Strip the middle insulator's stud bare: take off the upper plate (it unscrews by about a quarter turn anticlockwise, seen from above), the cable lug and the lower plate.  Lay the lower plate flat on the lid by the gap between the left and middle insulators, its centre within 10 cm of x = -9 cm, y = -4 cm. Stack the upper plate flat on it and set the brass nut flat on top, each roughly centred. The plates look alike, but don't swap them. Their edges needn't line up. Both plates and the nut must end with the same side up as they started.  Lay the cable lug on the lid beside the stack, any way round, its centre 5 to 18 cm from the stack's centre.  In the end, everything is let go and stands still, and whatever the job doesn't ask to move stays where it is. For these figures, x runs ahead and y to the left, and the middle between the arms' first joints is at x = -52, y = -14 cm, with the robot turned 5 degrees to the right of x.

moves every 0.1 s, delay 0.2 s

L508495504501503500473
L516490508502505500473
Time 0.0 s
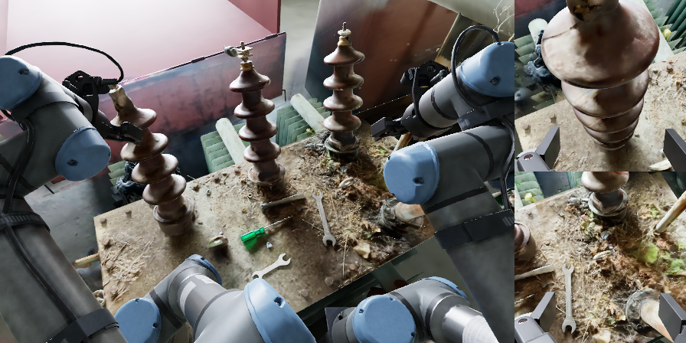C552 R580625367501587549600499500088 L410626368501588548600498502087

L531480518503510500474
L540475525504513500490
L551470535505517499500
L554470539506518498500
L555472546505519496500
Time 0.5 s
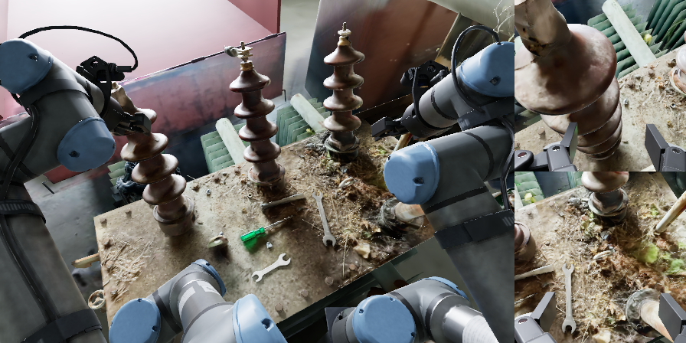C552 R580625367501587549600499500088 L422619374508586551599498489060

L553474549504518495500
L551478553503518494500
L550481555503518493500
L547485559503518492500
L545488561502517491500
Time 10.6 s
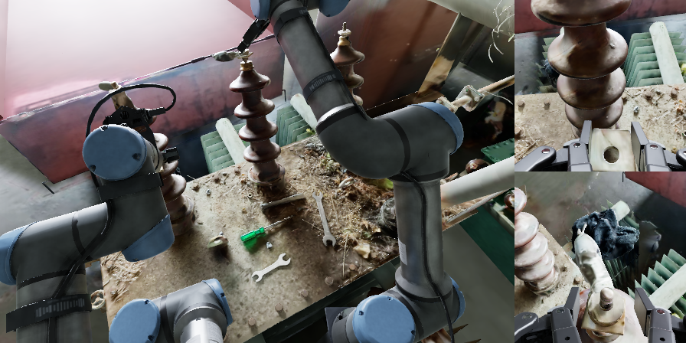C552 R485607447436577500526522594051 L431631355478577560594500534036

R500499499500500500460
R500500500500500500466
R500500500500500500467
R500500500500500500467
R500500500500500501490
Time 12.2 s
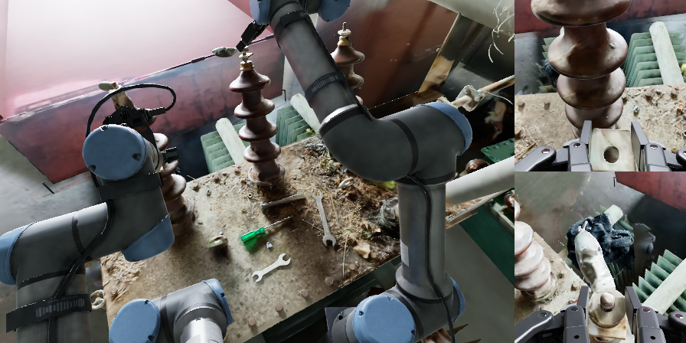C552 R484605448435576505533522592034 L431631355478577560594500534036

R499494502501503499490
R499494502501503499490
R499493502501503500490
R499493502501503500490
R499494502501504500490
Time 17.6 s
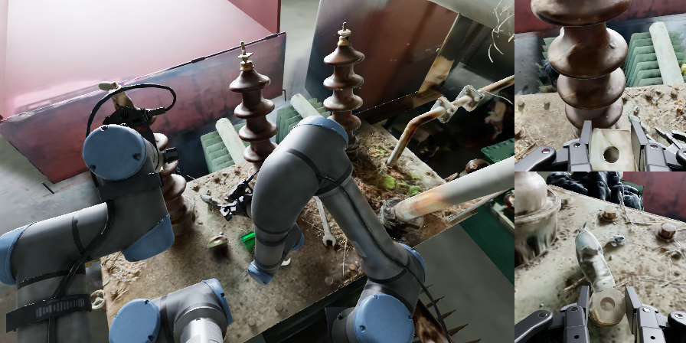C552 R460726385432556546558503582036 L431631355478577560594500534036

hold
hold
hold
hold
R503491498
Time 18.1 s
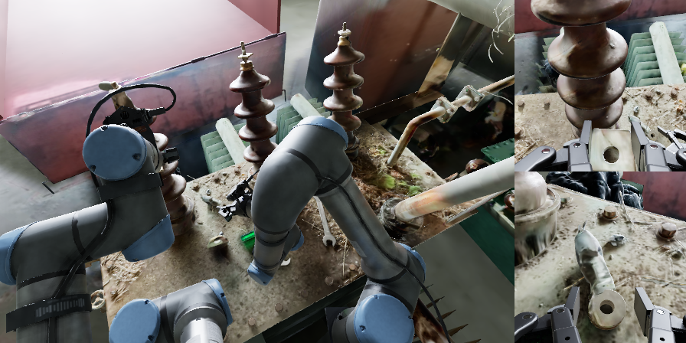C552 R460726385432557546558503582050 L431631355478577560594500534036

R505481497
R509462497500500500510
R511452498500499500510
R512437505499499498510
R512432511499498497500
R512425516498499496500
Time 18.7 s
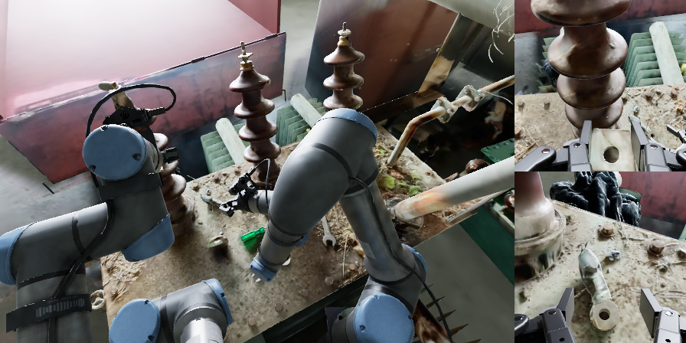C552 R463713384432557546557503582060 L431631355478577560594500534036

R513425517498498496500
R512424517498498496500
R512424517499498496500
R512425516499498496500
R512424517499499496500
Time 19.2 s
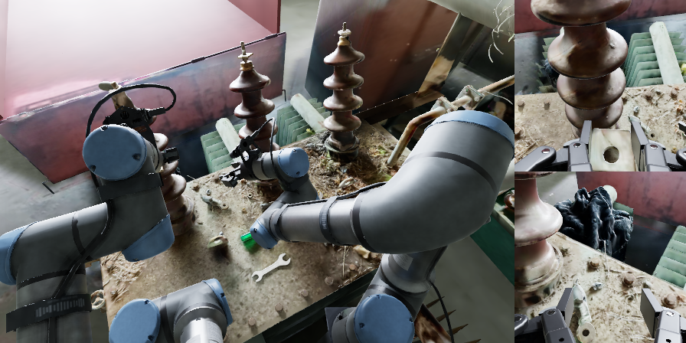C552 R468680391434563542555502583061 L431631355478577560594500534036

R512425517498498496500
R512425517498499496500
R513426518498498496500
R513426519498498496500
R514428525497497496500
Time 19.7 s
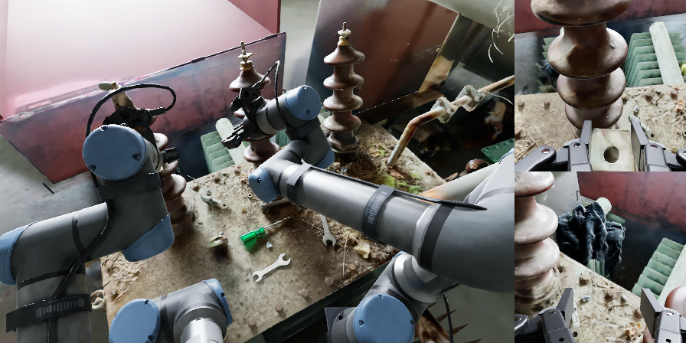C552 R474647398438568538553501585061 L431631355478577560594500534036

R515431530496497496500
R516440542494496497500
R517447550493495497500
R517459561491494498500
R518467565491493498500
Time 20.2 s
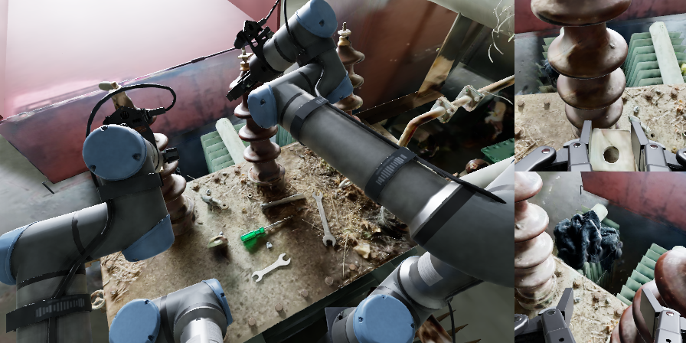C552 R481616411440574531549504587061 L431631355478577560594500534036

R516481566490493498500
R515488564490494499500
R511497550492496499500
R509500539494497500500
R504502519497498500500
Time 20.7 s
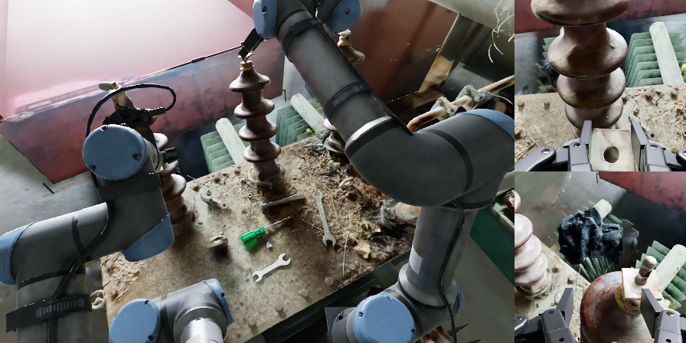C552 R489603438439578514541516590061 L431631355478577560594500534036

R502502510
R500502501
hold
hold
R496505502500501500493
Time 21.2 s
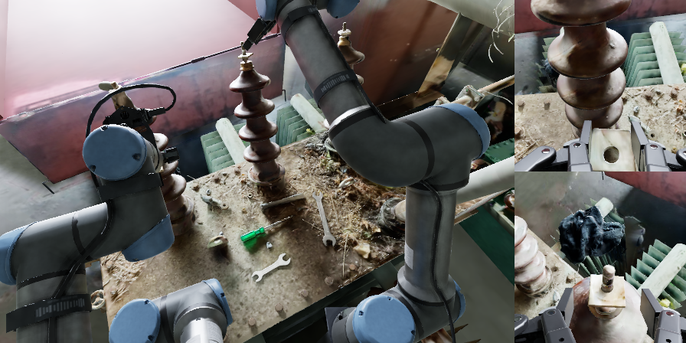C552 R490603445439579509538519590061 L431631355478577560594500534036

R490509503500502499493
R486515504500502499493
R486514503
R491516501
R494513499
R498509499500501500460
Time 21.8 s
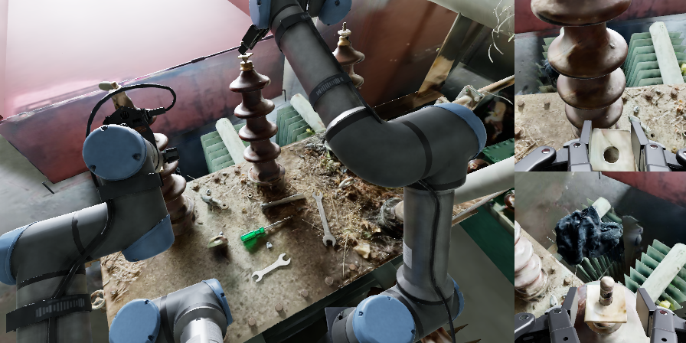C552 R486608447440579511540519590054 L431631355478577560594500534036

R499502499500501500460
R500500500500501500460
R500500500500500500461
R500500500500500500462
R500500500500500500462
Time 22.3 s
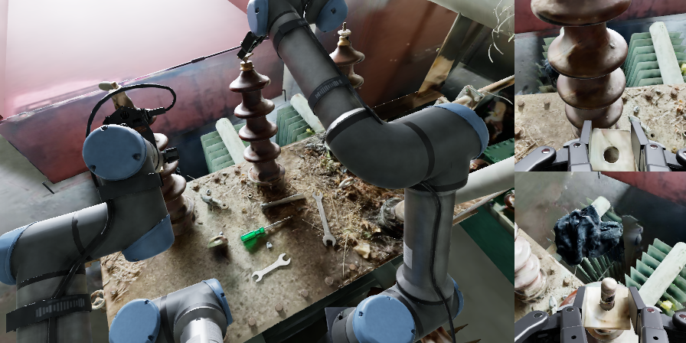C552 R485611446440579511541519589039 L431631355478577560594500534036

R499497501
R499494502
R498492503501501500490
R499494503
R499494503500502499490
R499492502
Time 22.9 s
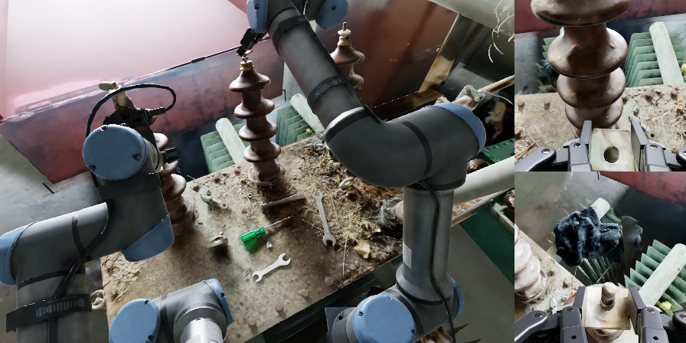C552 R485609447440579511541519589039 L431631355478577560594500534036

R499493503
R499493503500501500490
R498493503
R499494502500502499490
R499493503
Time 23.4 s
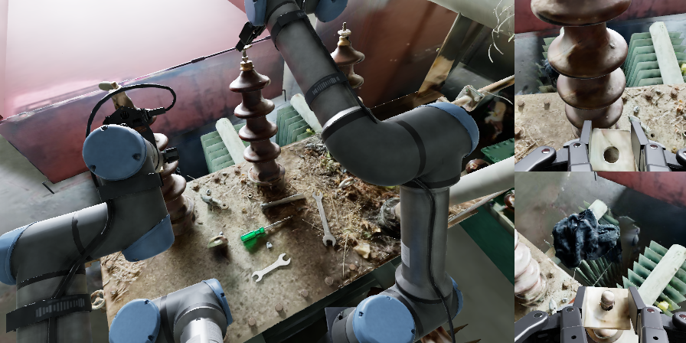C552 R485605448441579513543518588039 L431631355478577560594500534036

R499493503
R498492503500501500490
R498494502
R498491503
R498488504
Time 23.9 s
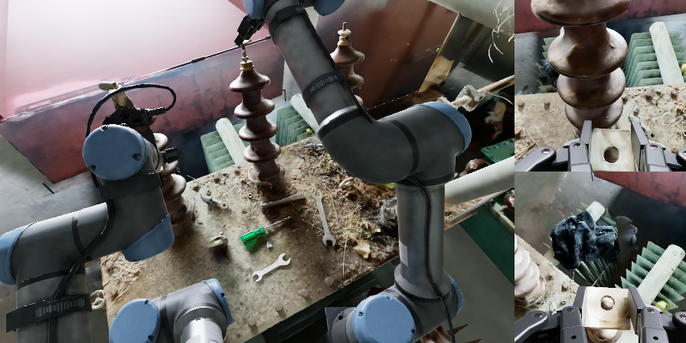C552 R484601449441580514545518588039 L431631355478577560594500534036

R495485494502501500490
R494486482504502500490
R492494456507503501490
R493499439509504501490
R492510426510504502490
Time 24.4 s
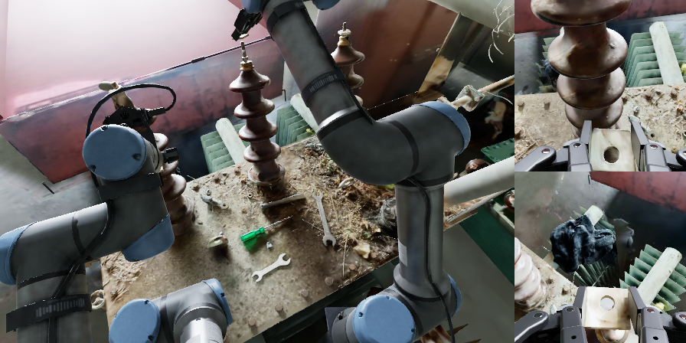C552 R482596446442579517546515587039 L431631355478577560594500534036

R492511426510505502490
R492525431509505502490
R493534435508505502490
R494550447506505502490
R495558455505505502490
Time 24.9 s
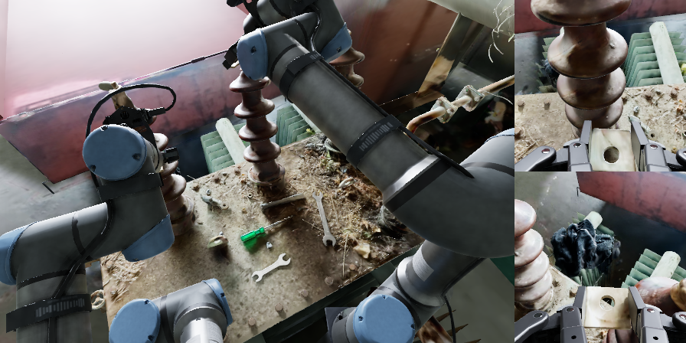C552 R478603415442575533552503585039 L431631355478577560594500534036

R496567467503505502490
R497570473502504502490
R497571478501504502490
R497572477501504501490
R497572477501504502490
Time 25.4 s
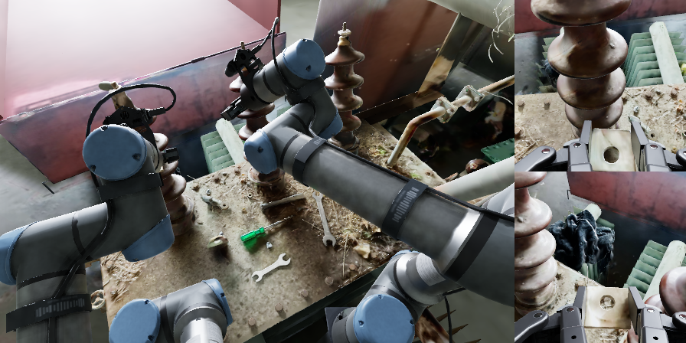C552 R475630398443571541558500581039 L431631355478577560594500534036

R497572477501504502490
R497573478501504502490
R497574477501504501490
R497574477501504501490
R497573477501504502490
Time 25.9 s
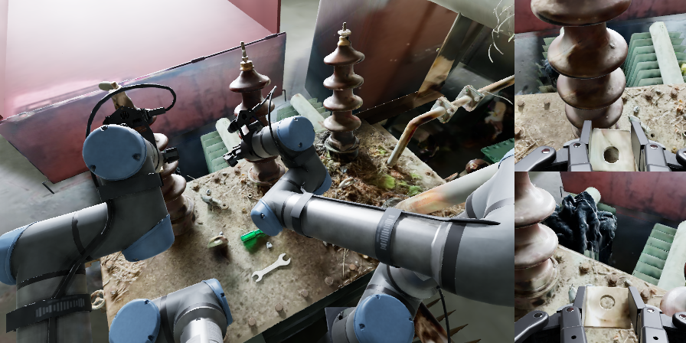C552 R473663388444568546563500577039 L431631355478577560594500534036

R497574478501504502490
R497574477501504502490
R497573477501504501490
R497572478501504501490
R497563484501504501490
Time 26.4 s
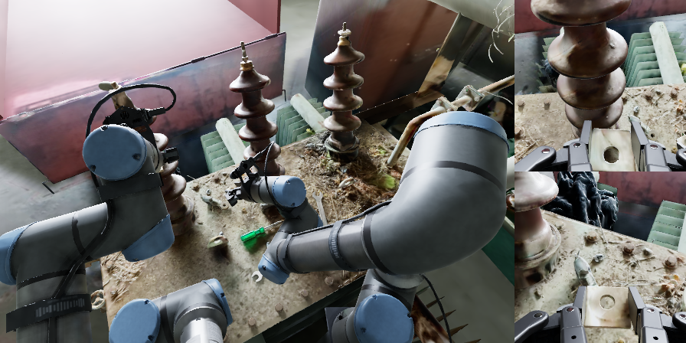C552 R472695378445566551568500573039 L431631355478577560594500534036

R497555490
R497544497
R496540501
R497529503
R498521502
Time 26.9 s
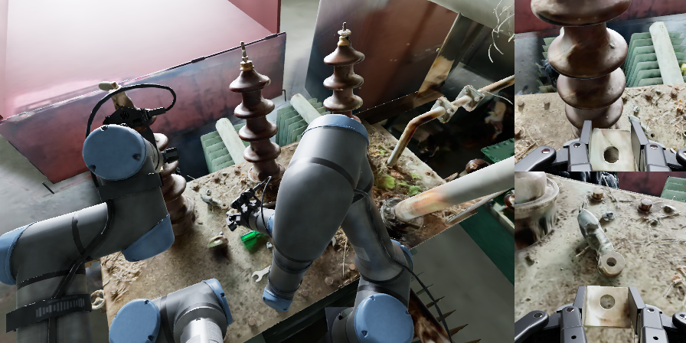C552 R470721372446564554571500570039 L431631355478577560594500534036

R500510501500500500515
R500505500500500500515
R500501500500500500515
R500501500500500500510
hold
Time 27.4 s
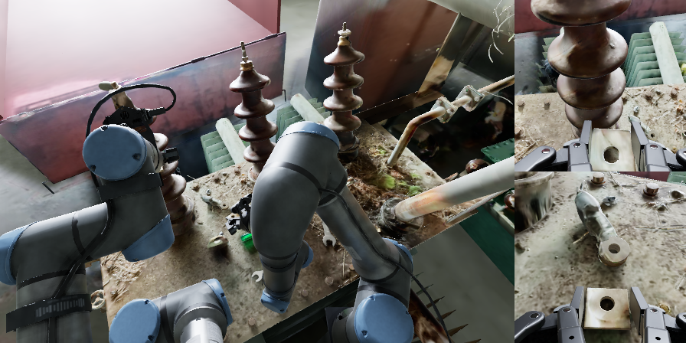C552 R469727373446564554571500570048 L431631355478577560594500534036

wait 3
R502491498
R504481496
R511462494500500500535
R516452493499501499535
R528441495499502499534
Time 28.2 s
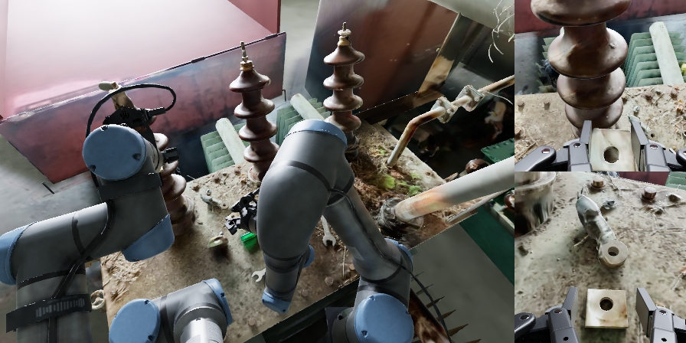C552 R470724372446565554571500570053 L431631355478577560594500534036

R537438498498503498522
R544436500497504498508 L507507502501497500490
R545436500497504497500 L513515503501495500490
R546437500497504497500 L526530507502491501490
R546438501497504497500 L532539509502489502490
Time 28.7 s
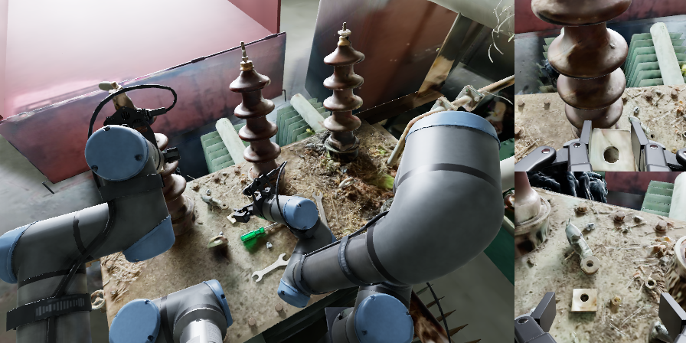C552 R485698370450568554574500568088 L432632355477576560593500536036

R548439503497504498500 L541552511503487502490
R549440504497505498500 L542557511503486502490
R553443507497506497500 L542562511503487502490
R554445508496507497500 L540563511503488502490
R557449511496507497500 L536565510503490502490
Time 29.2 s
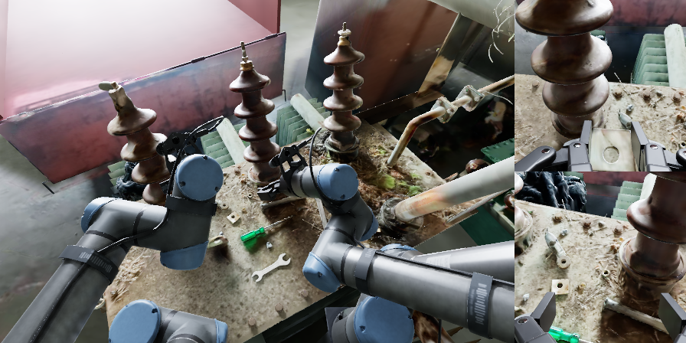C552 R506671370457573554578500562088 L448652359464573558585500552036

R558450512496508497500 L534566509503491503490
R561454515496509497500 L531568508503492503490
R562456516495509497500 L529569508503493503490
R560462517495509497500 L526570508503494502490
R556467516496509497500 L525570507503495503490
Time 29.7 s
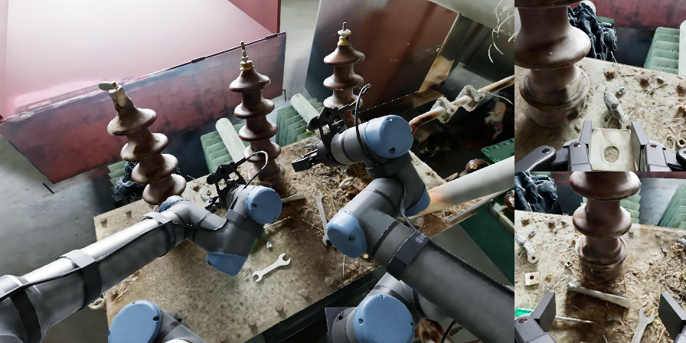C552 R532649375467578553585500552088 L464681363453569555577500564036

R543477513497507498500 L523566506502496502490
R533482510498505499500 L521562506502497503490
R515492505 L516545506502497501490
R507496502 L512535504501498502490
L506516502
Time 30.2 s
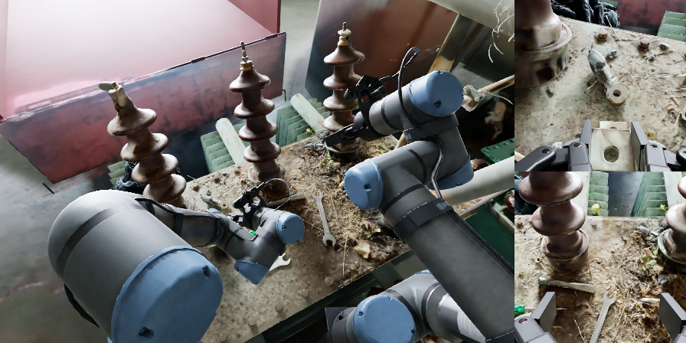C552 R553636380476582552591500542088 L475711366447565554572501569036

L503507501
hold
hold
L495502504
L490504509
L481509515
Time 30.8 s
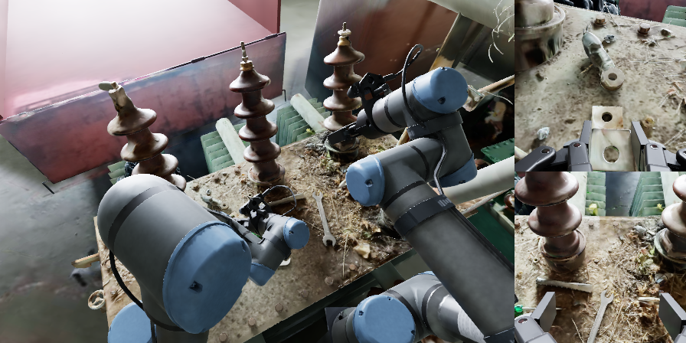C552 R553636381476582552591500542088 L477717366446564554571501570036

L477512517
L479516515
L484518511
L492517506
L496514502
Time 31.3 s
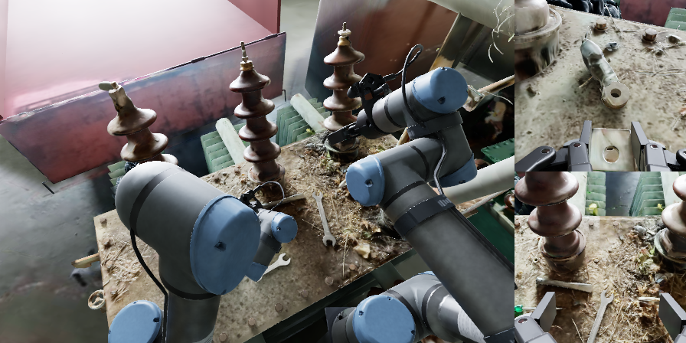C552 R553636381476582552591500542088 L470721373446564554571501570036

L499508500500500500515
L500504500500500499515
L500501500500500499515
L500501500500500500510
hold
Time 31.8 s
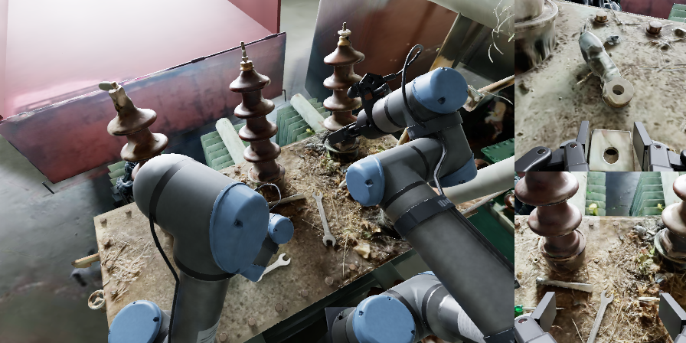C552 R553636381476582552591500542088 L468726374446564554571500570046

hold
hold
hold
L501490499
L502480498
L505475501498506499482
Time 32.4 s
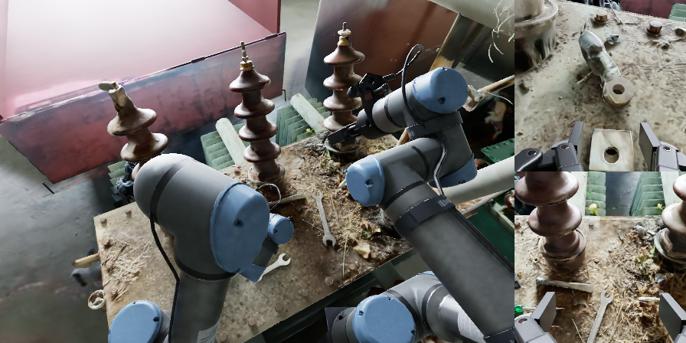C552 R553636381476582552591500542088 L468726374446564554571501570051

L507479506496512499482
L510489511493522498483
L511495514492526498500
L513500517491531498500
L514499518491532498500
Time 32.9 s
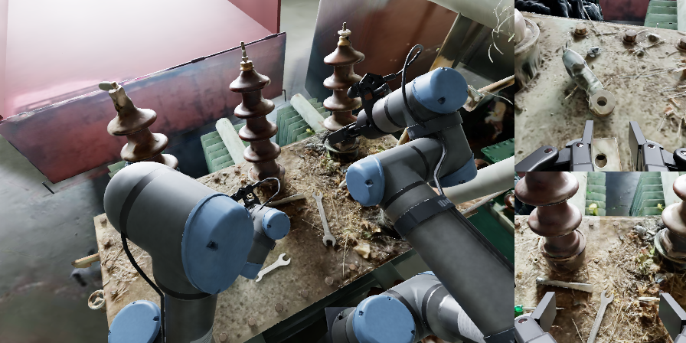C552 R553636381476582552591500542088 L471718376457568559582503557033

L514499518490534498500
L514499518490534498500
L514499518490534498500
L515499517490533498500
L513499516490531498500
